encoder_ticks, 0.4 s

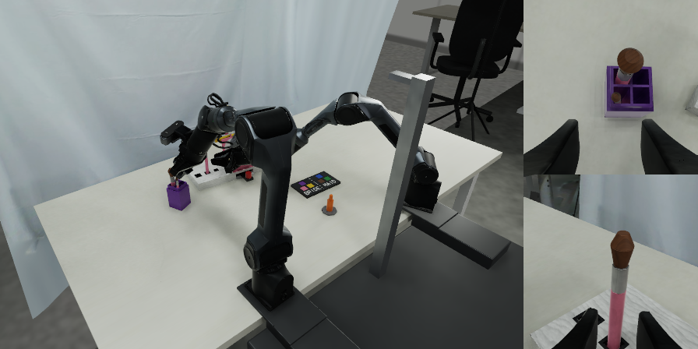R joints 15 138 -86 1 -33 0, 481 142 88, 73 64 -25, 66 -75 1, 23. L joints -10 87 -58 24 38 -49, 374 301 160, 52 21 -83, 46 -88 7, 36. Camera -481 634 722, 69 -48 -54, -58 -82 0
2218,3624,1066,2065,1672,2043,23,1935,3039,1391,2319,2476,1487,36

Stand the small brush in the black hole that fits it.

2218,3624,1066,2065,1672,2043,23,1932,3040,1393,2320,2467,1491,37
